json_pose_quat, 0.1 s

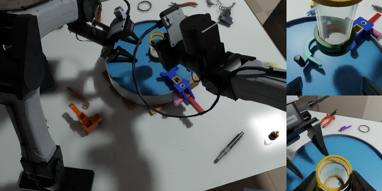R 355 50 204, 67 61 -42, 67 -74 -1, 39. L 373 129 131, -2 -84 -55, -100 3 0, 65. Camera -88 -1 737, 46 12 -88, 13 -99 -7
{"right": {"position": [0.355, 0.050, 0.204], "rotation": [0.197, -0.787, -0.302, -0.501], "gripper": 0.039}, "left": {"position": [0.373, 0.129, 0.131], "rotation": [0.341, 0.612, -0.631, 0.332], "gripper": 0.065}}

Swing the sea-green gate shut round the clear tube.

{"right": {"position": [0.357, 0.047, 0.187], "rotation": [0.193, -0.790, -0.309, -0.493], "gripper": 0.027}, "left": {"position": [0.372, 0.127, 0.126], "rotation": [0.346, 0.612, -0.632, 0.327]}}
